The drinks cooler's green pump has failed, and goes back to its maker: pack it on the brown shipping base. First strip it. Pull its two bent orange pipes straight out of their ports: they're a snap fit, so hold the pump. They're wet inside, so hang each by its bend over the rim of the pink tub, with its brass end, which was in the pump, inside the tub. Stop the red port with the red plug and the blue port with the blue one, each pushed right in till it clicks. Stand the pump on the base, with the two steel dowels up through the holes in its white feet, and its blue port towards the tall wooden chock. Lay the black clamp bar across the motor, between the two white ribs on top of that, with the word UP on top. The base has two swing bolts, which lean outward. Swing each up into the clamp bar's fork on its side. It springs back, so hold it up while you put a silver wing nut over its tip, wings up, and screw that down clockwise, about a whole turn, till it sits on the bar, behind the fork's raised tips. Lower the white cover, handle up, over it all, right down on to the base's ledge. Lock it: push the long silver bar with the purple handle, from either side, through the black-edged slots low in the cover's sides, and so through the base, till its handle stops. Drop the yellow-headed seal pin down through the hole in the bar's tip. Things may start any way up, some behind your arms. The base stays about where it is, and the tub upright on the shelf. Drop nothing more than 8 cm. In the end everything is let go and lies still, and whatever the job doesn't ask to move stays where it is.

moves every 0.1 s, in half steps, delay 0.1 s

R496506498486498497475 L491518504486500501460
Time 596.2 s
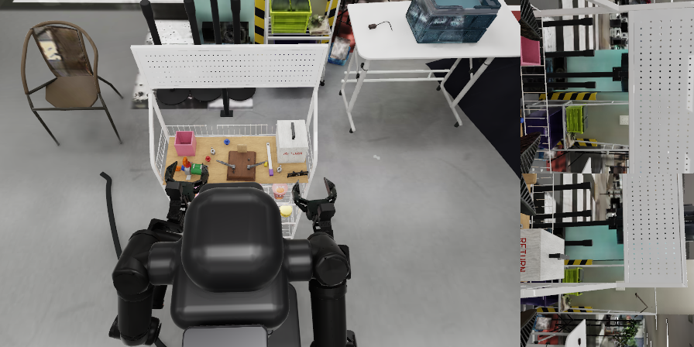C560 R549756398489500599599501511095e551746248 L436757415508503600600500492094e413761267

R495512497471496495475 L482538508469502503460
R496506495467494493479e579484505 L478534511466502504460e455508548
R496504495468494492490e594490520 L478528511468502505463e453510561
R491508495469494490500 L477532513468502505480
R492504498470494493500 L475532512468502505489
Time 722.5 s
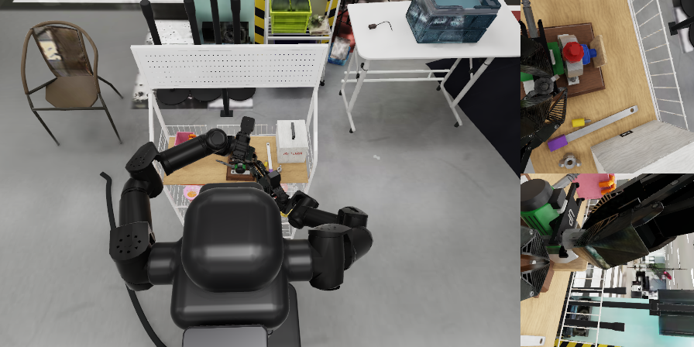C560 R493800438450513586586500550000e579748335 L491788433512591540596500471020e414716368

L494504499499536502490
L496504500499536502490
L496504500499536502490
L494504499501536503490
L494504499501536503490
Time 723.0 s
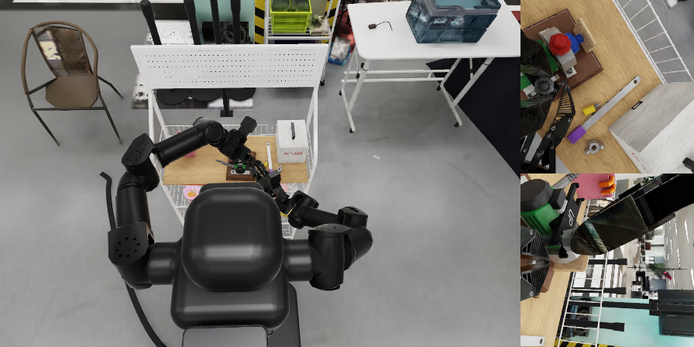C560 R493800438450513586586500550000e579748335 L491788432525591533580500441020e413709369

L494504499499534502490
L496504500499534502490
L496504500501536503490
L496502500501536503490
L496504500501536503490
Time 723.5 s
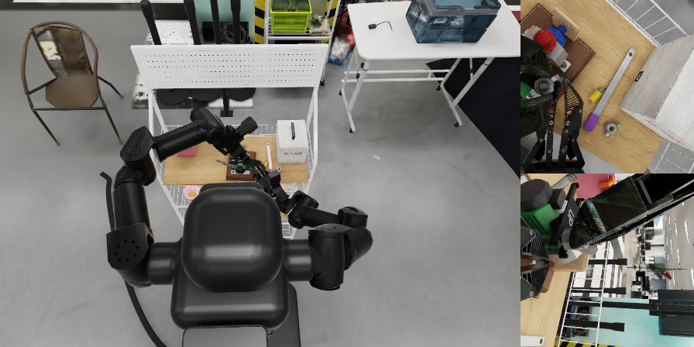C560 R493800438450513586586500550000e579748335 L491788432534591523556499417020e413702370

L496504500502536501490
L496504500502536501490
L496504500501536503490
L496504500501536503490
L496504500501536503490e504504500
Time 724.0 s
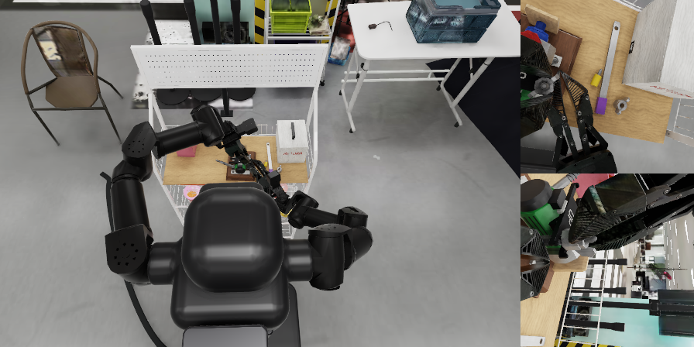C560 R493800438450513586586500550000e579748335 L491788432540591511525500403020e413697371

L495504502499534502490e506510501
L497504501500534500490
L496504503500536500490
L496504503500536500490
L498504504502534501490
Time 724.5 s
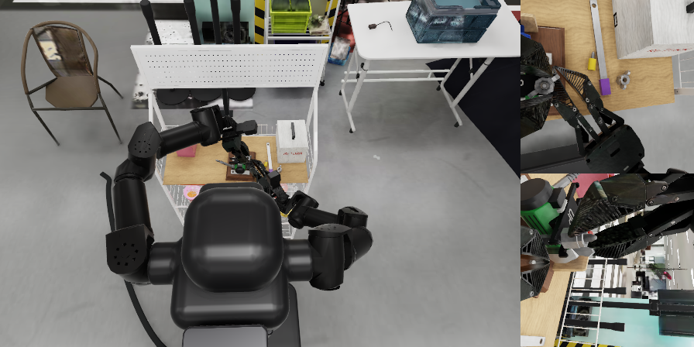C560 R493800438450513586586500550000e579748335 L491788431541591496491500400020e416698371

L498504504502534501490
L498504504500534500490
L497504505500534500490
L498504504500534500490
L497504505500534500490e567546494
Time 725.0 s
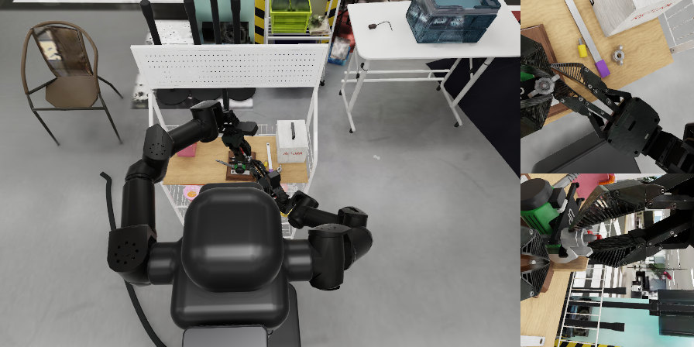C560 R493800438450513586586500550000e579748335 L490788431537591483458500409020e424702372

L497504505502518501490
L499502506
L496502503
L498502504
L498502504e507504499
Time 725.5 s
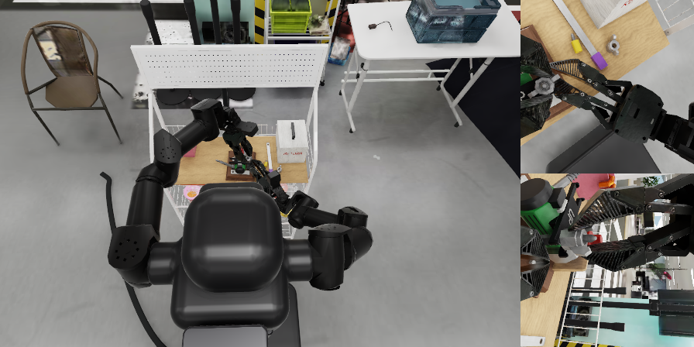C560 R493800438450513586586500550000e579748335 L491788431535591479448500415020e430707371

L498502504
L498502504
L498502504
L498502504
L498502504
L498502504
L498502504
L496502503
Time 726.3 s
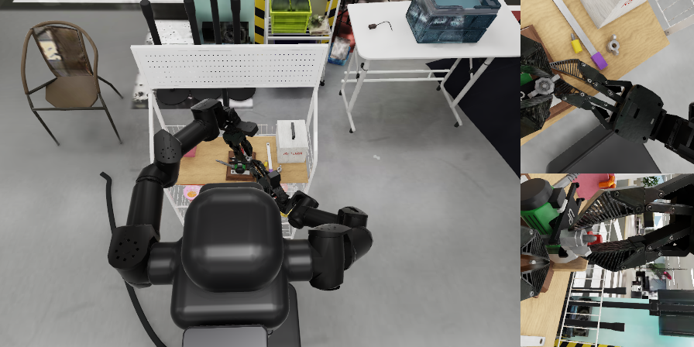C560 R493800438450513586586500550000e579748335 L491788431535591479448500415020e431707371

L496502503500500500533
L496502503500500500533
L499502502500500500528
L505500496498502499512
L506500494
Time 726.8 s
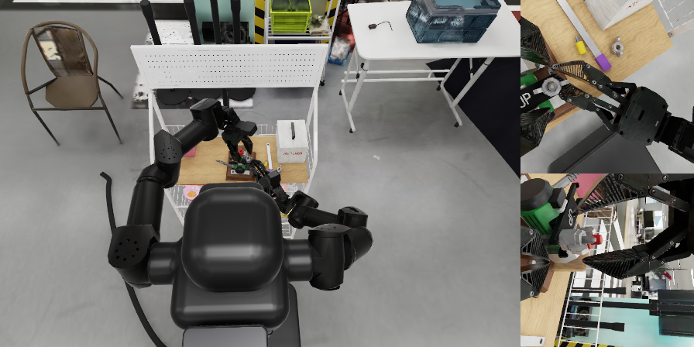C560 R493800438450513586586500550000e579748335 L489789432535592480448501414050e431707371

L505500496
L505500496
L506500494
L506500494500486500500
L505498496500470500500
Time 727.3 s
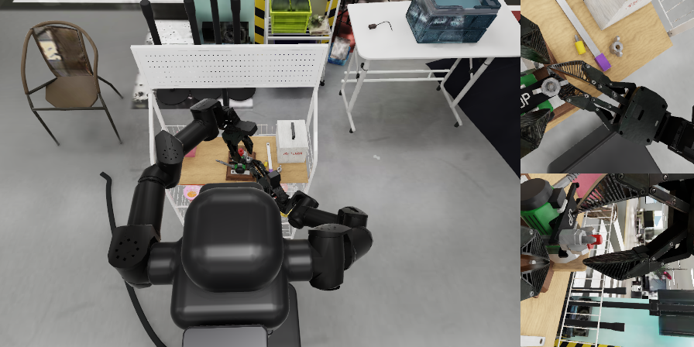C560 R493800438450513586586500550000e579748335 L490789433535591481451501413051e431707371

L504492489498468499500
L510494485498468499500
L508496489498468499500
L510494490498468499500
L508494490498466499500e471506495
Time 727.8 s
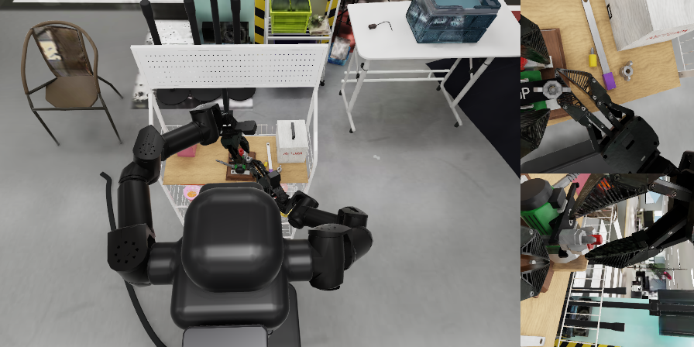C560 R493800438450513586586500550000e579748335 L489789433540592493482501402051e417702371

L507492492499466497500e475512496
L510496490499466497500
L510498490498468499500
L510496490498468499500
L507498492499466497500
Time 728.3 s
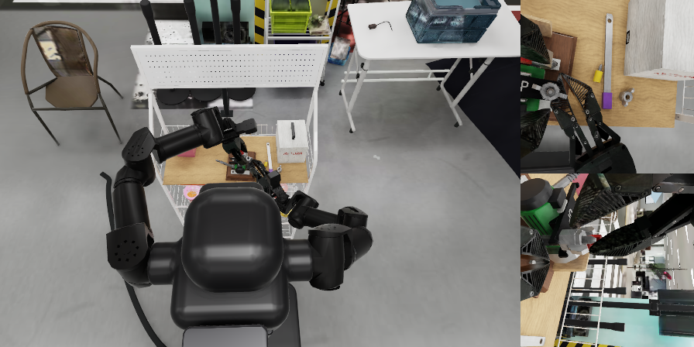C560 R493800438450513586586500550000e579748335 L489788433539592507515501401051e412704370

L507496492499466497500
L508498490496466498500
L509496491497466496500
L512496491497466496500
L509498491499466497500
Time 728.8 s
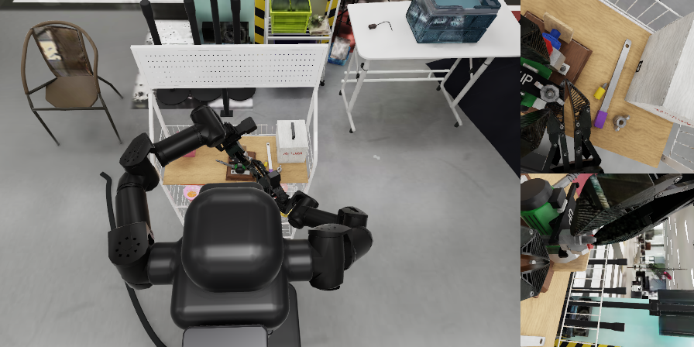C560 R493800438450513586586500550000e579748335 L489788433535592521547502412051e413710369

L513496493499466497500
L510498494497464496500
L510498494497464496500
L508500493497464496500e513532489
L511498492497466494500e505522491
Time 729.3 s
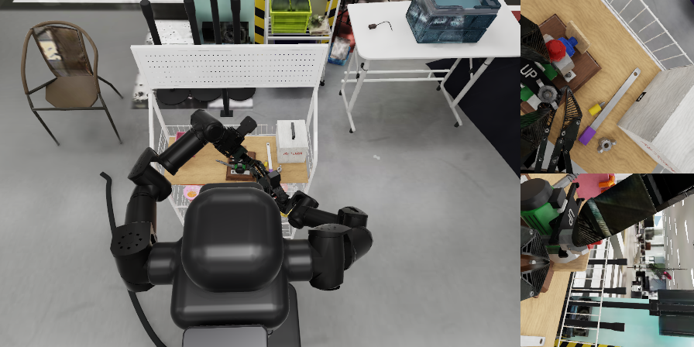C560 R493800438450513586586500550000e579748335 L489787433526591531574502433051e418722366

L500500500499464497500
L505502496498464499500
L511500492497466496500
L510498494499464497500e499518490
L507500495499464497500e495512493
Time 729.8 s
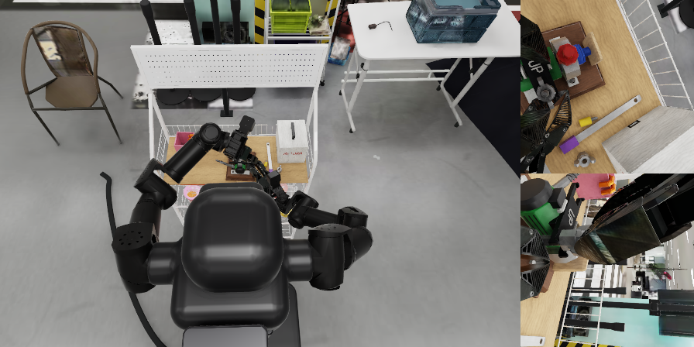C560 R493800438450513586586500550000e579748335 L489787433515591538592501462051e421730363

L505500496500466500500
L505500496499466497500
L510498494499466497500
L510496494499464497500e505502498
L512498495499466497500e504496502
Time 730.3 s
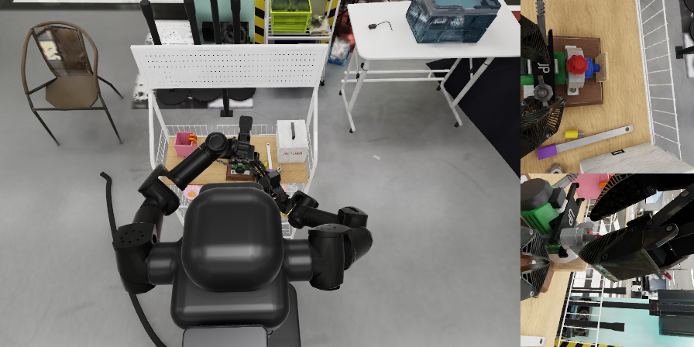C560 R493800438450513586586500550000e579748335 L489787433501591541600501495052e422734360

L503496499502482501500
L506498497
L506498497
L506500497
L505500498
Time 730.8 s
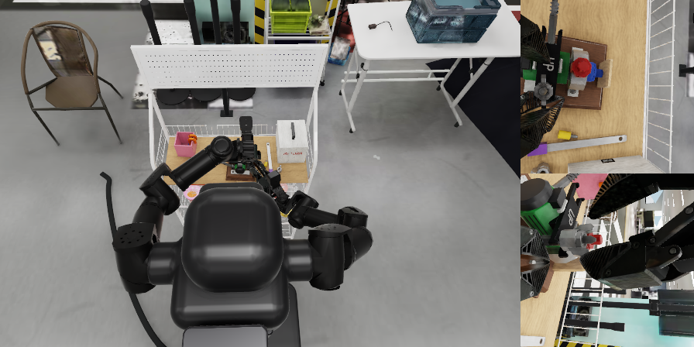C560 R493800438450513586586500550000e579748335 L489787433496591541600501507052e423733361

L505500498
L506500497
L506498497
L506498497
L506500497
L505500498
L505500498
L506500497
L506498497
L506498497
L505500498
L505500498
L507502499499500497460
L510504499499500497460
L508502498501518498460
L503504499500534500466e463458521
L498504499499538502465e461446526
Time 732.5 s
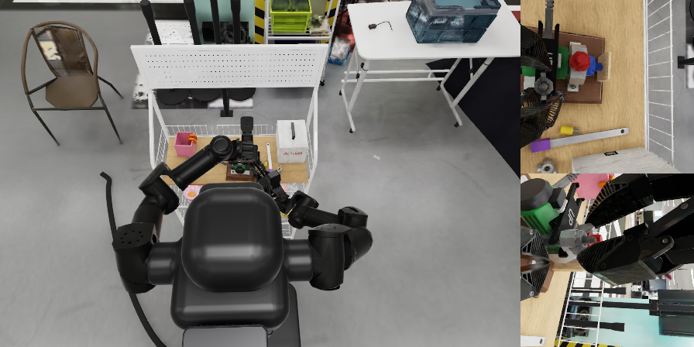C560 R493800438450513586586500550000e579748335 L490787433501591541600500498036e422732361

L498504499501538503465
L498504499499538502490
L498502499499538502490
L498502499500536500490
L498504499500536500490
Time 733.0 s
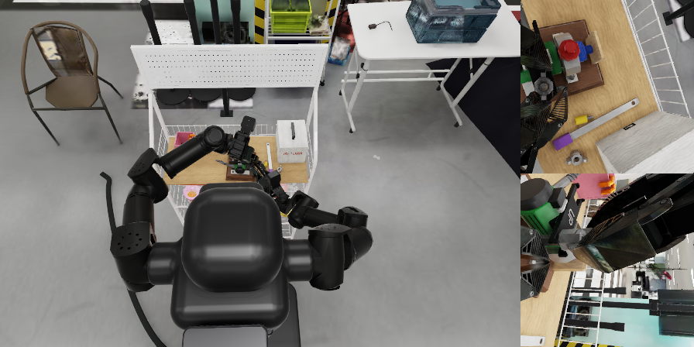C560 R493800438450513586586500550000e579748335 L491787433515591539593500463036e416721366

L496504498499538502490
L496502498499538502490
L496502498499536502490
L496502498499536502490
L498502499500538500490
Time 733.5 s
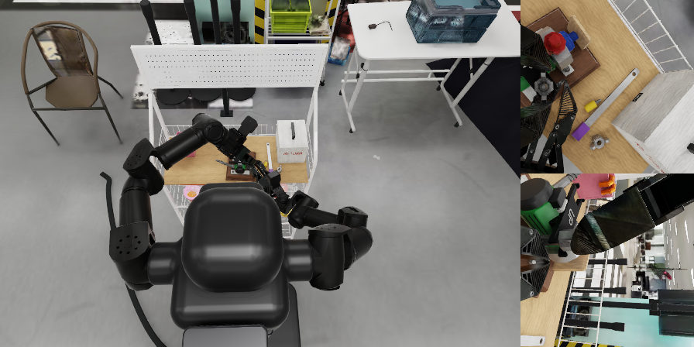C560 R493800438450513586586500550000e579748335 L491787432527591531574500433036e414713369

L499502497500538500490
L499502497501538503490
L499502497501538503490
L496502498500538500490
L496502498500538500490
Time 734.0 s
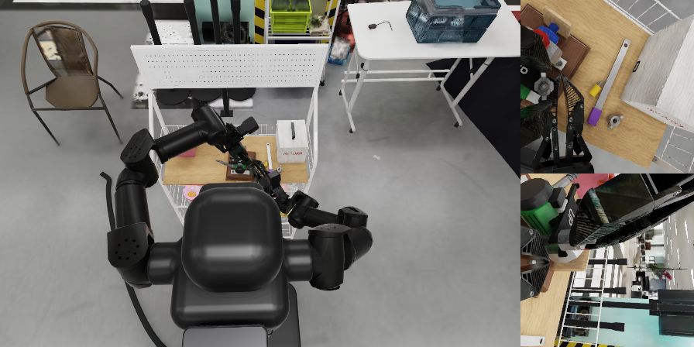C560 R493800438450513586586500550000e579748335 L491787432536591519546500411036e413705370

L497502496501538503490
L499502497501538503490
R507500499 L499502497500532500490
R513500500 L498502499500528500490
R518500501 L499502497500526500490
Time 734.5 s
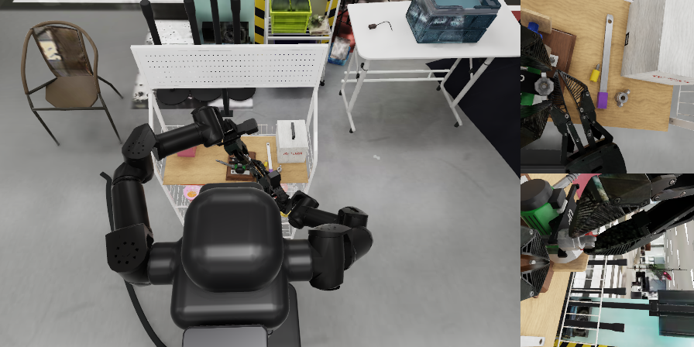C560 R493799438450513585586500551000e579748335 L491787432541591507516501401036e413700371

R512500500 L501502498499514502490
R505500498
Le498508499
R504502500 Le496508498
R504502500
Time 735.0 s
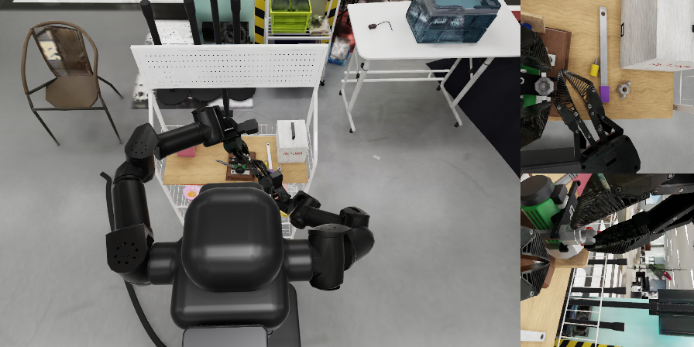C560 R495799438450513585586500551000e580747335 L491788432540592503507500400036e414699371

hold
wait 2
R526498489498500499536 L498502499500500500514
R549496477498500499536 L498502499500500500507
R556500476489500494529 L501502498500500500505
R545502477479500488512 L504500497
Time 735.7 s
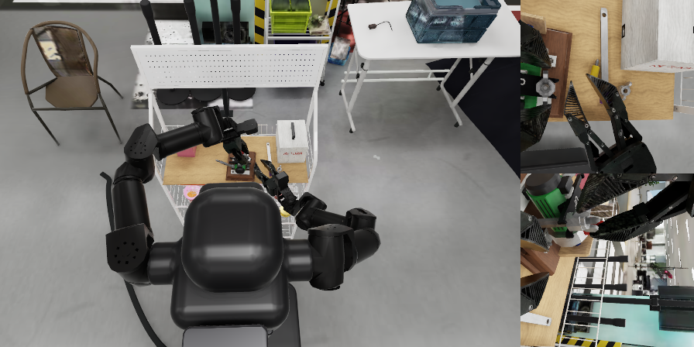C560 R502800436451516585587500550028e585744333 L490788432540592504507501400042e413699371

R530492487475500487500 L489474494499500497500
R517490493477500488500 L476446494
R506490497484500491500 L478442499502500496500
R513492498481500489500 L479472497508492486500
R521496495474500486500 L466500495512482474500
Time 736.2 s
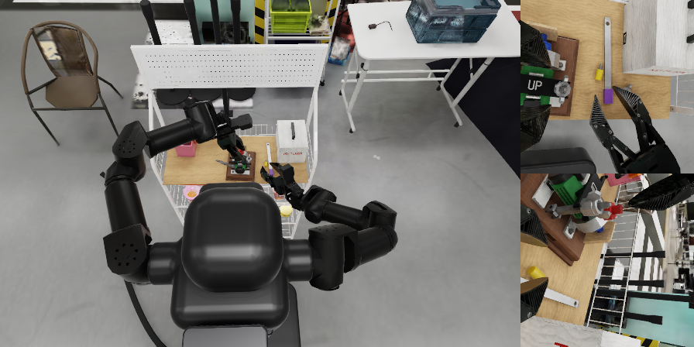C560 R510801432455539580587501549035e596733333 L486780433543590506509503400042e406697369

R526488503473502483500 L456514492511480472500
R522488501473502483500 L468514487511482472500
R522488501472500485500e504474518 L471512491512482470500e421556441
R526488503473500483500e497478521 L466514491512482470500e428556436
R527488505475502484500 L466516491511482472500
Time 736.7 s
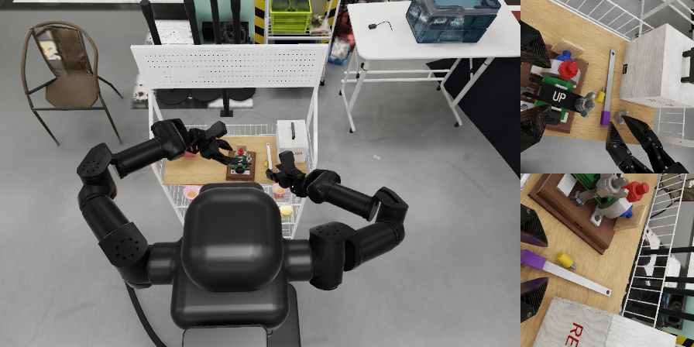C560 R517802430464566565588501547035e599724337 L474783434560575527530510405042e383707356

R524488506475502484500 L468516492511482472500
R528492504473502483500 L467518493512480470500
R527492505473502483500 L463522493511480472500
R530492507473502483500 L465524492511480472500
R530492507473502483500 L463524496513480473500
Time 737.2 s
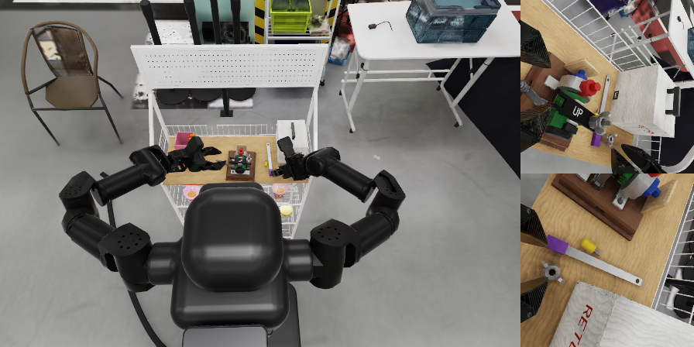C560 R524802428476586545589501546035e595719346 L463787434570554548550511414042e371718340

R520494509485502490500 L462532495513480473500
R507496508 L461536497511478472500
L466538495510480474500
L475534496510484478500
L480528498507488483500
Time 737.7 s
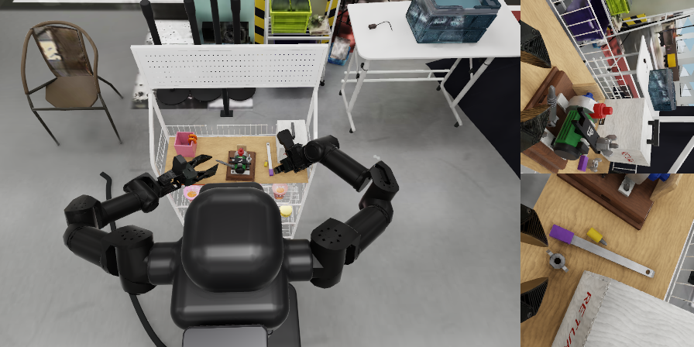C560 R527801429482591537589500545035e590717352 L454794433569530566567506426042e370728331

L488516500503494490500
L490510501502494492500
L493506501506492489500
L492514498503494490500e517530486
L494512499502494492500
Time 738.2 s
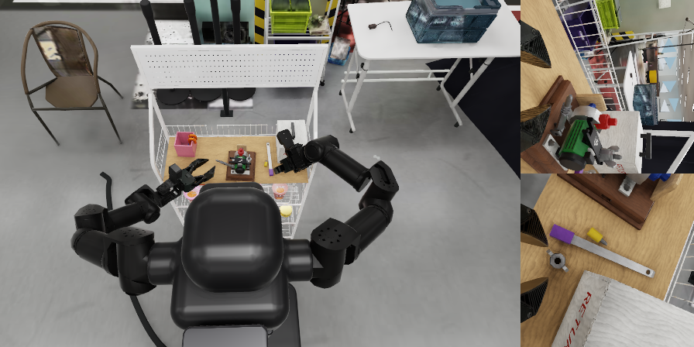C560 R527801429482591537589500545035e590717352 L450798433567520572573503431042e373736329

L492506502505494491500
L496508500505496491500
L493510501504494493500
L497504501500496496500
hold
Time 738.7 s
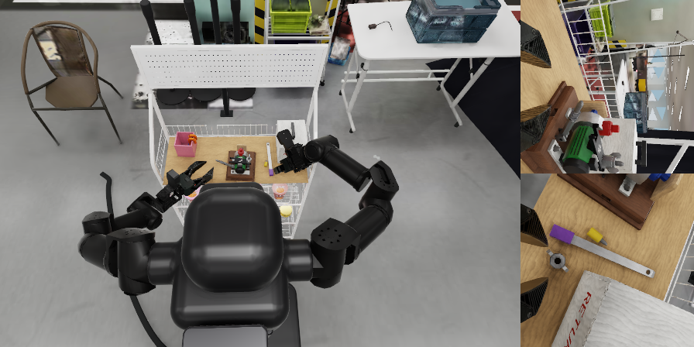C560 R527801429482591537589500545035e590717352 L448801433564514575576501435042e377741327

L504496502
L501494503
L501494503
L502494501
L504496502
L504496502
L504496502
L504494502
L504494502
L504496502
L504496502
L504496502
L504494502
L504494502
R497514505 L526496514501500498460
R494526511 L546498525501500498460
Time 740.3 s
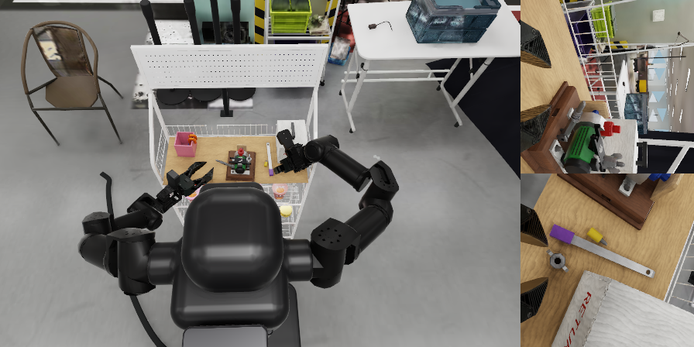C560 R527802430482591537589500545035e590717352 L448802433564515576577500436037e378741327

R492528507 L552494526501502498468
R495526504 L535496524503502499488
R495520504 L528496520
R499514502 L521496512
R498514504 L510494508
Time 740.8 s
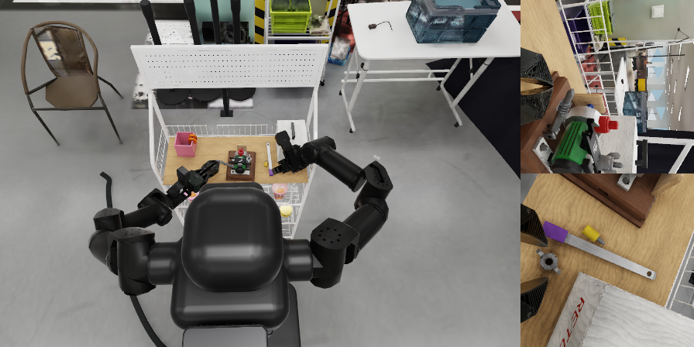C560 R526807432482591537589500545035e587719354 L458802438564514575576500435000e383744331

R497518505 L504496505
R495518502 L505494503
R496518503 L505494503
R498516504 L504494502
R498516504 L504494502
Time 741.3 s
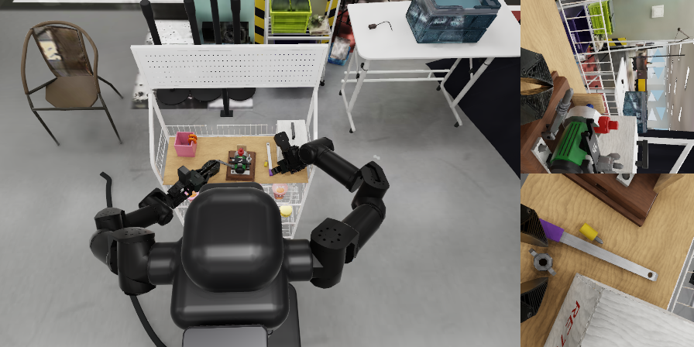C560 R525810433482591537589500545035e585720355 L458802438564514575576501435000e384744331

R499512502 L505494503
R498508499 L505494503
R501504498 L506492501
L506492501
L504494502
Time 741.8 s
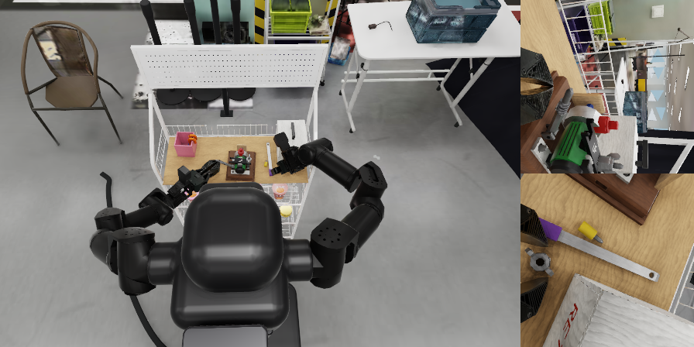C560 R525812434482591537589500545035e584721355 L458802438564514575576501435000e384745331

L501494503
L504494502
L504494502
L504494502
L504494502
L504494502
L504494502
L504494502
L502496501
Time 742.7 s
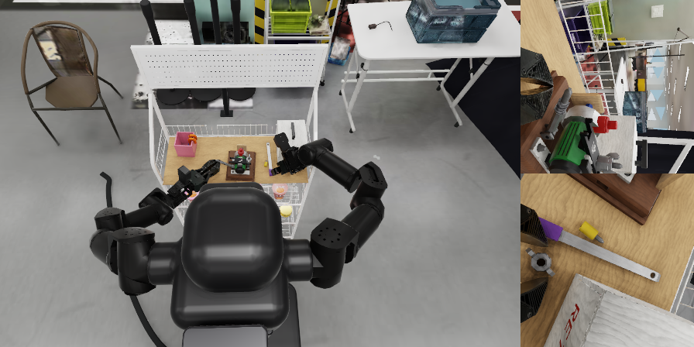C560 R525812434482591537589500545035e584721355 L458802439564514575576501435000e384744331

hold
hold
hold
R499500502500498500465 L522492501
R499500502500498500465 L541488500
R500500500500500500474 L555486496
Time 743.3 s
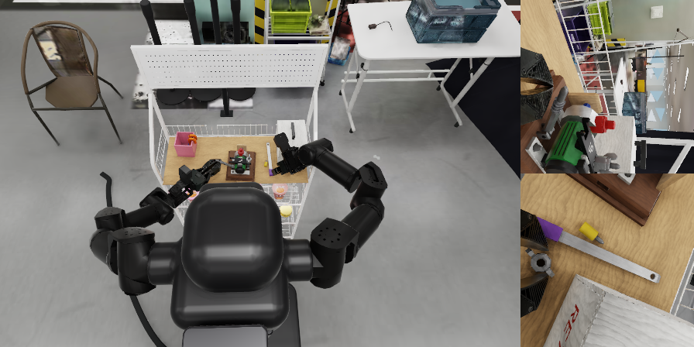C560 R525812434481591536589500546023e585721355 L460801439564514576576501436000e384744332

R500498500500500500480 L554490493
R497468501500498500480 L541494495
R496440500500496500480 L531498497
R494442511 L518502496
R477456508502484501490 L511502497
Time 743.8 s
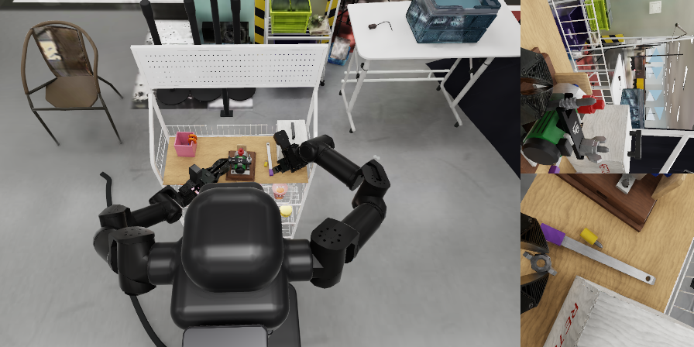C560 R524806433481591536588500547021e585718356 L470799438564513575576500435000e386745334

R459462500500470500490
R448458503501464498490
R451462503501464498490
R453460502500464500490
R456458501502464501490
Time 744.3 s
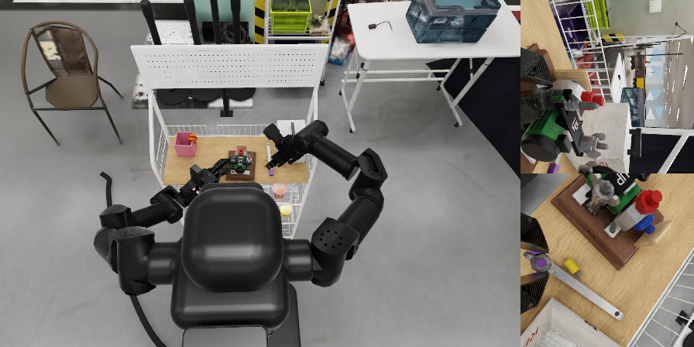C560 R514797433472592529572501569021e582712361 L471799438564513575576500435000e387745334

R457456499503464499490
R456458497501464498490
R455456498501464498490
R457454499503464499490e480472516
R460454499503464499490e481472515
